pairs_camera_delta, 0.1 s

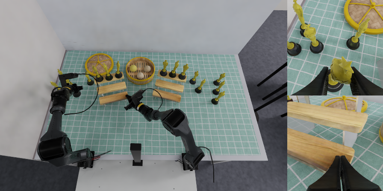R -109 8 1065, -64 -51 57, 75 -58 32, 0. L -430 -51 951, -17 -25 95, 97 -20 12, 28. Camera 1022, 2 -46 -89

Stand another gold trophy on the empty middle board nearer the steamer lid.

R: position x=+7 y=+18 z=+20 rotation rx=-3.5 ry=+2.6 rz=-1.4 grip=+1 | L: position x=+37 y=-5 z=-14 rotation rx=+0.4 ry=+2.5 rz=+4.9 grip=-7
